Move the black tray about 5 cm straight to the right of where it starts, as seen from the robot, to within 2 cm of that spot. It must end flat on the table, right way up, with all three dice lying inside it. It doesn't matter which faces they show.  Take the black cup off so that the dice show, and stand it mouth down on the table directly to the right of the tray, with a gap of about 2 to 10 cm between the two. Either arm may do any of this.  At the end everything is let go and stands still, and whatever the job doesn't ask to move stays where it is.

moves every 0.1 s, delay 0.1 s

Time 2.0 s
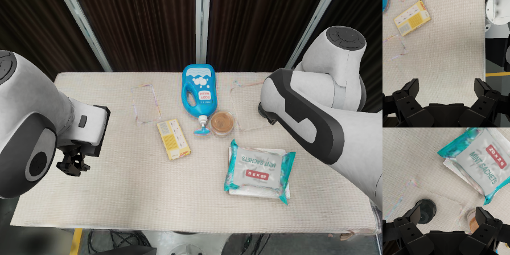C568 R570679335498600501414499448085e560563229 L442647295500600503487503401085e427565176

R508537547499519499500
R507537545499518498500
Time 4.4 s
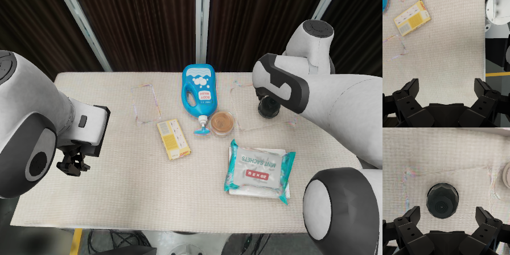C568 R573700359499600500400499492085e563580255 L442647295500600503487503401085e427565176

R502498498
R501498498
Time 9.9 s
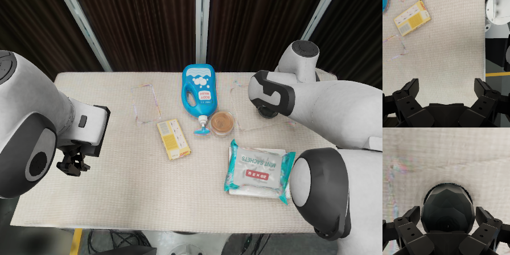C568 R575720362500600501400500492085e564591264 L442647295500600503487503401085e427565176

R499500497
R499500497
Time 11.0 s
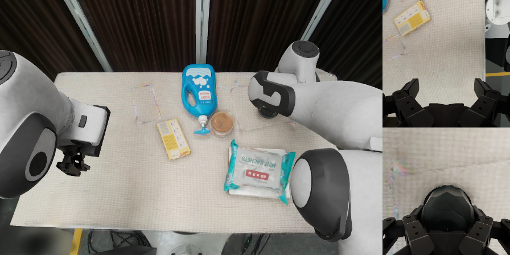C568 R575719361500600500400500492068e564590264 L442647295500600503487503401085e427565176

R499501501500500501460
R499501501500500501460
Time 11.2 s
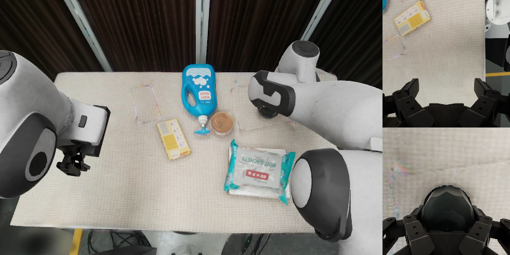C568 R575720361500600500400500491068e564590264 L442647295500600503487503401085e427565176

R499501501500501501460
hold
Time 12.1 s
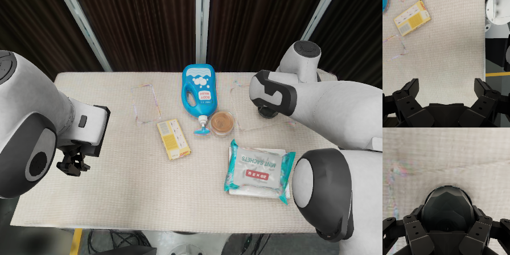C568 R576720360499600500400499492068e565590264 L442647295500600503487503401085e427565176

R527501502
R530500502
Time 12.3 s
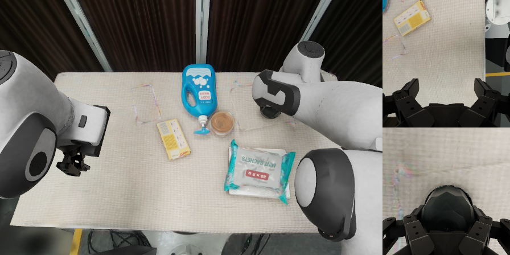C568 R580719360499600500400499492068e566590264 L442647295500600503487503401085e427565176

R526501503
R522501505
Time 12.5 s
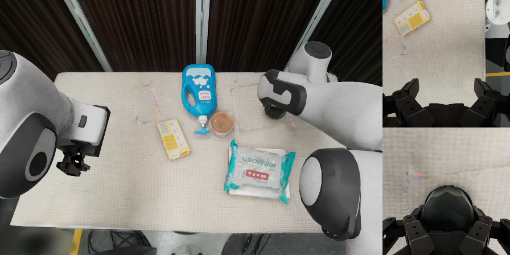C568 R584719359499600500400499492068e568590263 L442647295500600503487503401085e427565176

R515501506
R509502507
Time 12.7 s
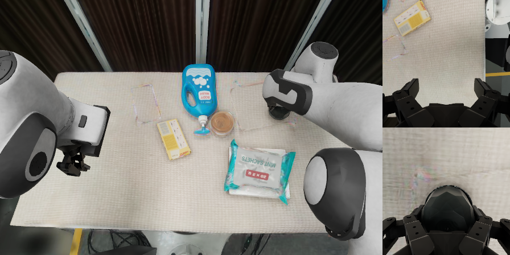C568 R587719359499600500400499493068e569590263 L442647295500600503487503401085e427565176

R505501507
R503500507
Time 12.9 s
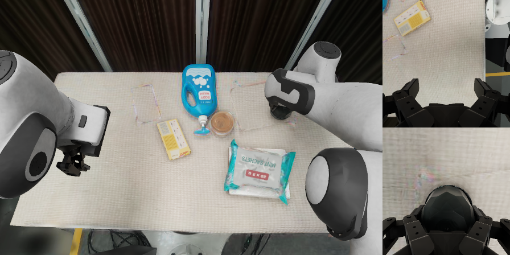C568 R587719359499600500400499492068e570590263 L442647295500600503487503401085e427565176

R503495506
R503491506
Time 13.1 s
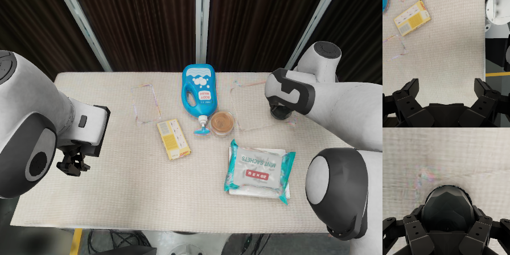C568 R588719359499600500400499492068e570590263 L442647295500600503487503401085e427565176

R504484506
R504477505
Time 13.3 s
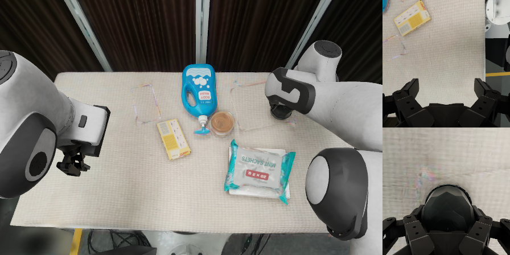C568 R588718360499600500400499492068e570590263 L442647295500600503487503401085e427565176

R507474504
R510472503
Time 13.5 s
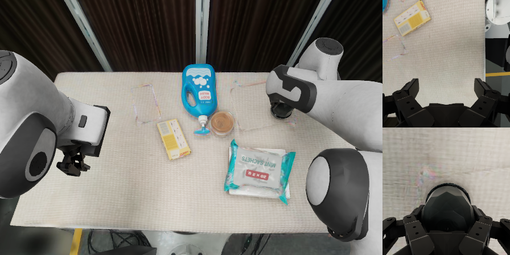C568 R588715360499600500400499492068e569589262 L442647295500600503487503401085e427565176

R509480502
R508488501
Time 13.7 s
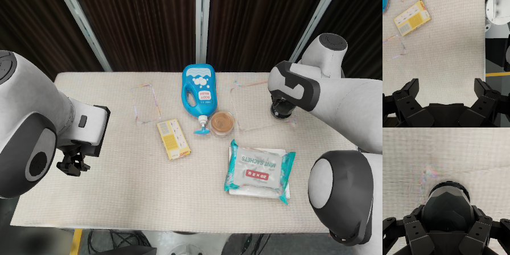C568 R589711361499600500400499492068e570588261 L442647295500600503487503401085e427565176

R505495501
R503499501
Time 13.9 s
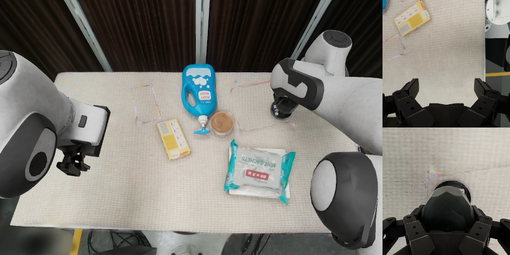C568 R589710361499600500400499492068e570587260 L442647295500600503487503401085e427565176

R503499501
R503499501
R503499501
R503499501
R502499501
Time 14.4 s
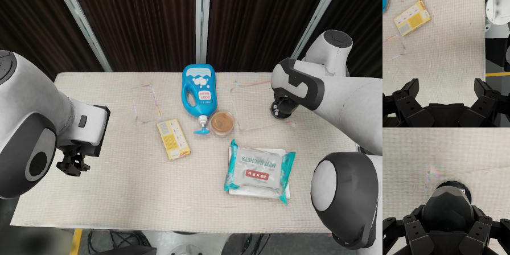C568 R590710360499600500400499492068e570587260 L442647295500600503487503401085e427565176

hold
hold
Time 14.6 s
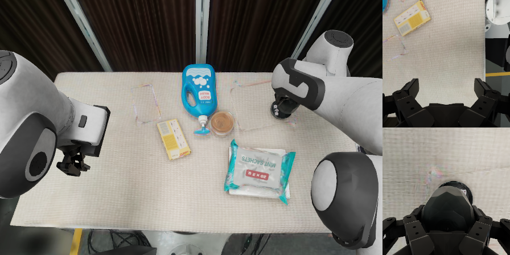C568 R591710360499600500400499492068e570587260 L442647295500600503487503401085e427565176

R498500502
R499500501
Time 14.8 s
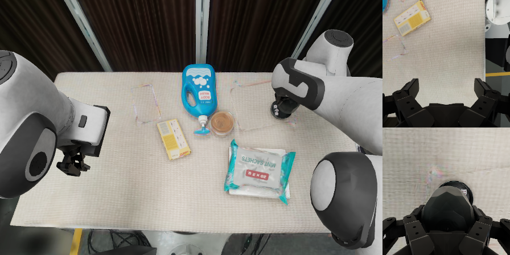C568 R590710361499600500400499492068e569587260 L442647295500600503487503401085e427565176

hold
hold
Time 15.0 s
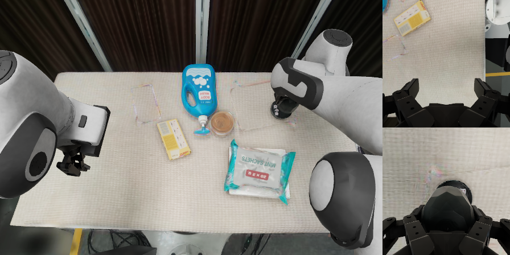C568 R590709361499600500400499492068e569587260 L442647295500600503487503401085e427565176

hold
hold
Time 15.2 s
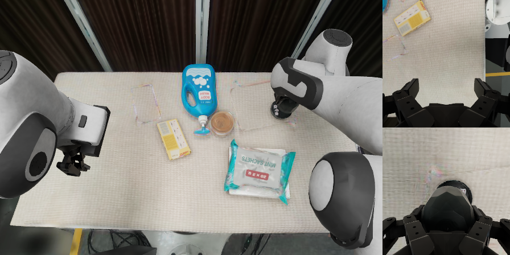C568 R590709361500600500400500492068e569587260 L442647295500600503487503401085e427565176

hold
hold
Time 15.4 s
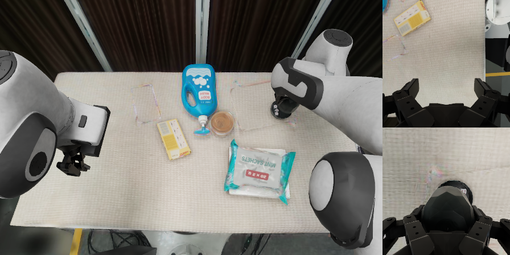C568 R590709361500600500400500492068e569587260 L442647295500600503487503401085e427565176

hold
R507501500
R515501500
R529500500
R541500500
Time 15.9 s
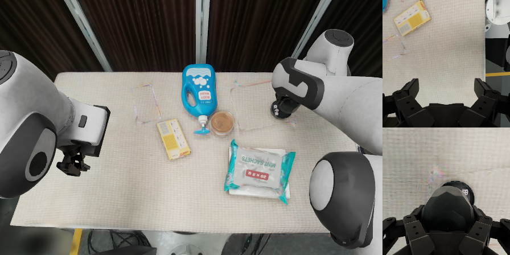C568 R593709360500600500400500492068e570587260 L442647295500600503487503401085e427565176

R536501501
R540505502
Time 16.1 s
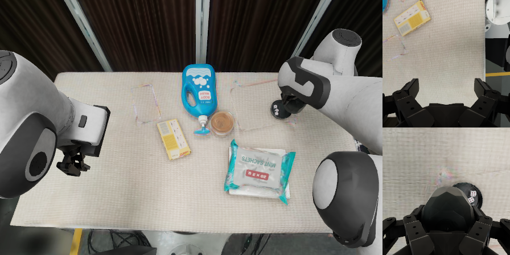C568 R599708360500600500400500493068e571587260 L442647295500600503487503401085e427565176

R540508502
R530509503
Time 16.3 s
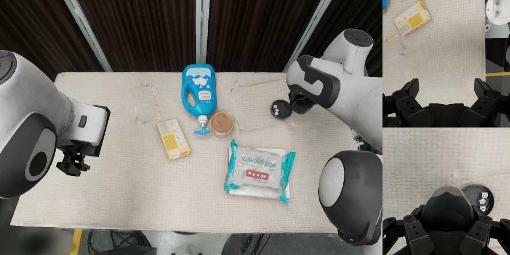C568 R605708359500600500400500493068e574588260 L442647295500600503487503401085e427565176

R530514504
R528517504
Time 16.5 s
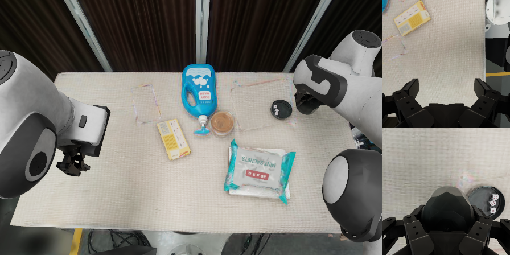C568 R609709359500600500400500493068e575589261 L442647295500600503487503401085e427565176

R527519504
R522522504
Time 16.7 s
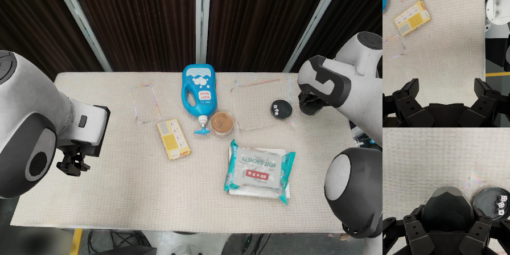C568 R613711359500600500400500493068e577591261 L442647295500600503487503401085e427565176

R517522505
R511521505
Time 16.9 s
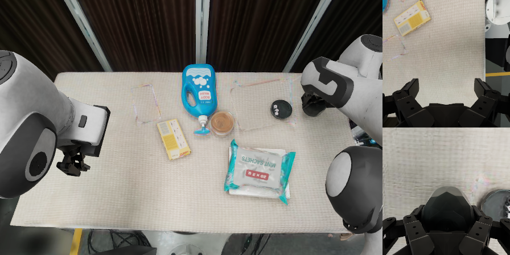C568 R616714358500600499400500493068e578593262 L442647295500600503487503401085e427565176

R508519506
R506513506
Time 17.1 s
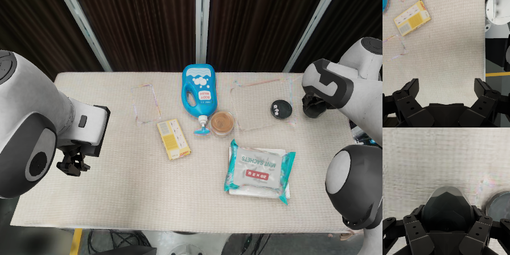C568 R617716358499600498400499493068e579595263 L442647295500600503487503401085e427565176

R505512507
R505511507
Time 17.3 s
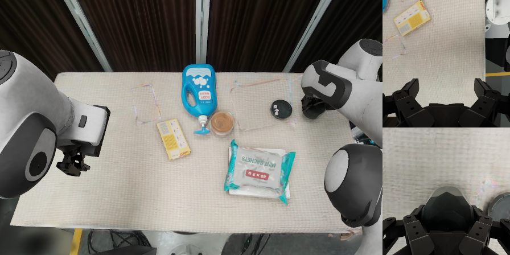C568 R617718358499600498400499493068e579596264 L442647295500600503487503401085e427565176

R505512506
R506513506
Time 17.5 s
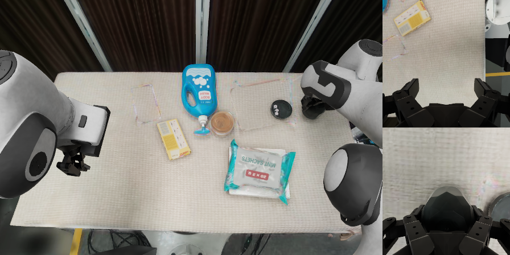C568 R617719358499600498400499493068e579596264 L442647295500600503487503401085e427565176

R506513506
R506512506
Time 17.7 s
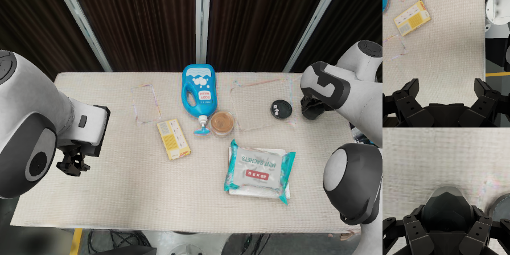C568 R617720358499600498400499492068e580597265 L442647295500600503487503401085e427565176

R505509506
R505507506
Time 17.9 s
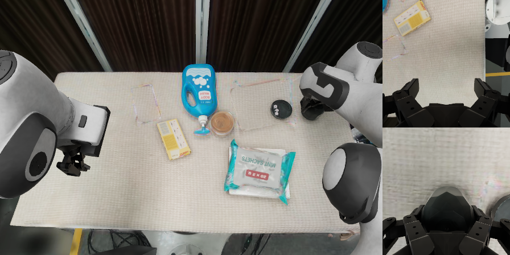C568 R617721358499600498400499492068e580597265 L442647295500600503487503401085e427565176

R505505506
R505504506
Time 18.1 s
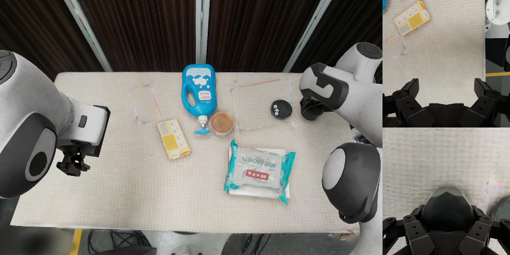C568 R617721358499600498400499492068e580598265 L442647295500600503487503401085e427565176

R505504506
R504505505
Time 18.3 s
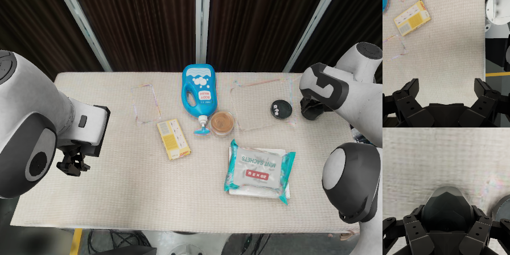C568 R617721359500600499400499492068e580598265 L442647295500600503487503401085e427565176

R502504503
R500503502
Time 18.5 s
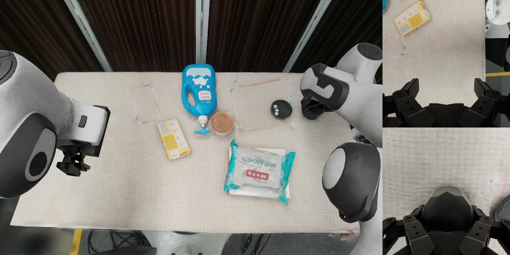C568 R618721360500600500400500492068e580598265 L442647295500600503487503401085e427565176

R499503501
R498503500
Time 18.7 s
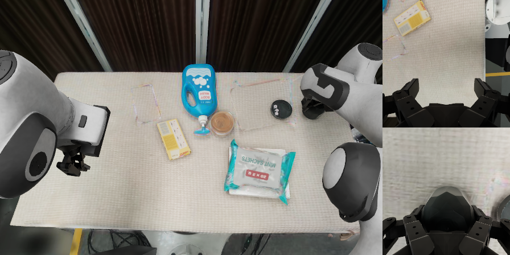C568 R618721360500600500400500492068e580598265 L442647295500600503487503401085e427565176

R498502500
R498502500
R498502500500499500518
R498502500500499500518
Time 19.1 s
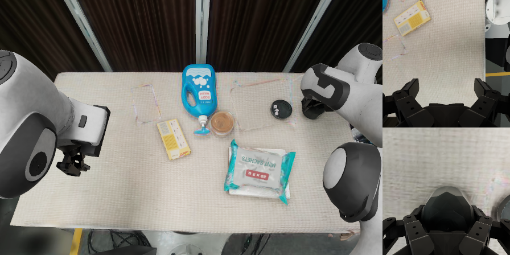C568 R619721360500600500400500492068e580599265 L442647295500600503487503401085e427565176

R498502500500500500518
R498502500500500500512
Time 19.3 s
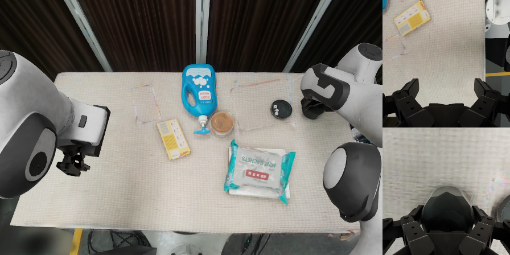C568 R618722360499600500400500492084e581599265 L442647295500600503487503401085e427565176

hold
R501496500
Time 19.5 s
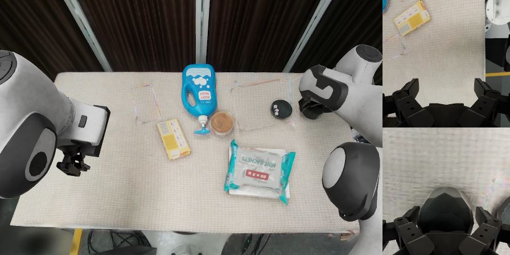C568 R618724360499600500400499492085e581599266 L442647295500600503487503401085e427565176

R501494500
R501494500
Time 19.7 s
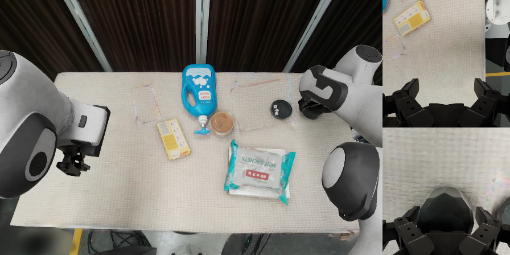C568 R618723360499600500400500492085e581600266 L442647295500600503487503401085e427565176

R500496498
R500497497
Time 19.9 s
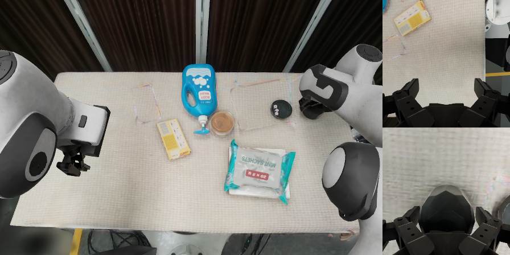C568 R618723361500600501400500492085e581599266 L442647295500600503487503401085e427565176

R499497496
R499497496
R499493497
R499488497
R499477496
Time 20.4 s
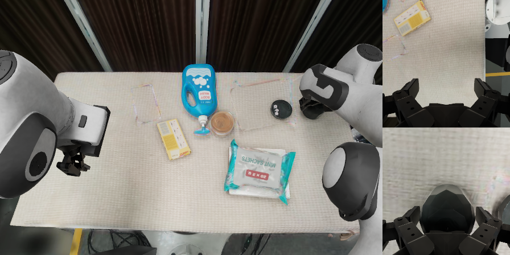C568 R618722361500600501400500492085e581599265 L442647295500600503487503401085e427565176

R499469496
R499459495
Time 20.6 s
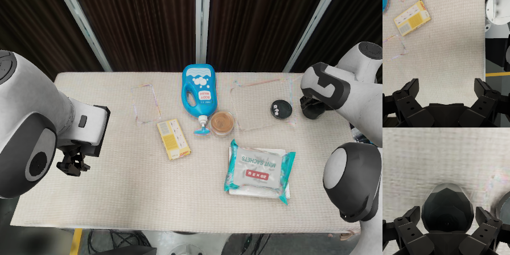C568 R618719361500600501400500492085e580597265 L442647295500600503487503401085e427565176

R498452494
R498449493
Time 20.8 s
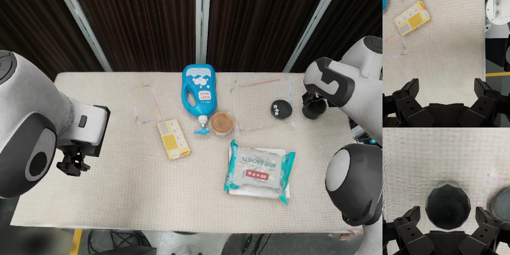C568 R618712362499600501400500492085e580595263 L442647295500600503487503401085e427565176

R498448492
R498455492
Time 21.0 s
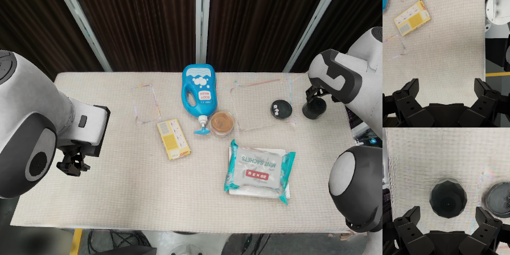C568 R618704362499600501400499492085e579591261 L442647295500600503487503401085e427565176

R498463491
R499478492
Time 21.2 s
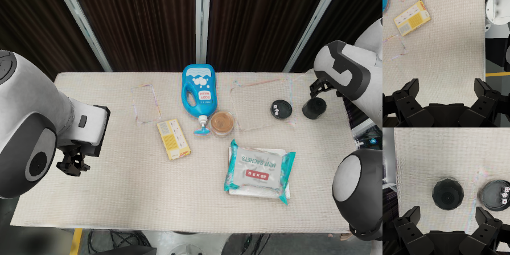C568 R618697362499600501400499492085e578588259 L442647295500600503487503401085e427565176

R499491492
R499501492
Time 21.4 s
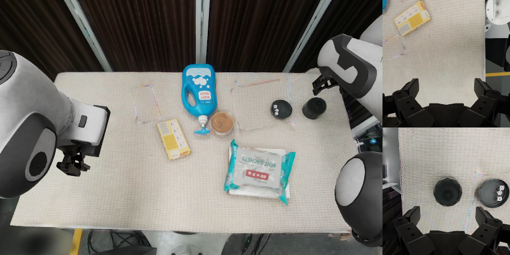C568 R618693362499600502400499492085e578587258 L442647295500600503487503401085e427565176

R499505492
R499505493
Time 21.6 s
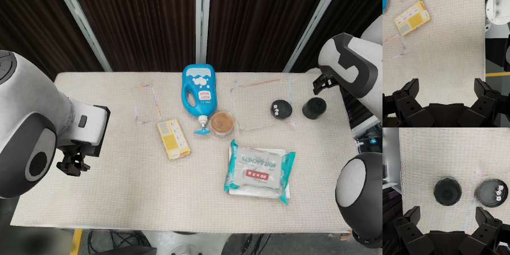C568 R618694362499600501400499492085e578587257 L442647295500600503487503401085e427565176

R500503494
R500502495
